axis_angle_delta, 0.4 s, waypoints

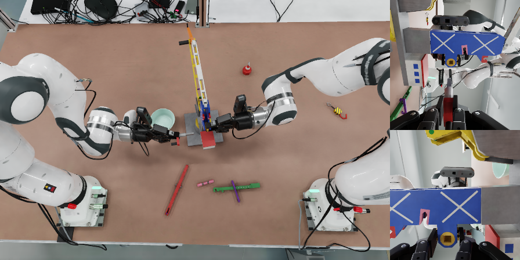R 242 -18 192, -21 98 0, -2 0 -100, 35. L 207 111 188, -10 -99 8, 7 7 100, 16. Camera -124 9 1060, 38 3 -93, 2 -100 -3

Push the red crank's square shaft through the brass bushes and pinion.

right position: 0.0 0.0 0.0; rotation: 0.44 -0.86 -0.24 0.1; gripper: 0.0
left position: 1.8 -1.2 0.1; rotation: -0.16 -0.72 0.68 2.8; gripper: 0.0
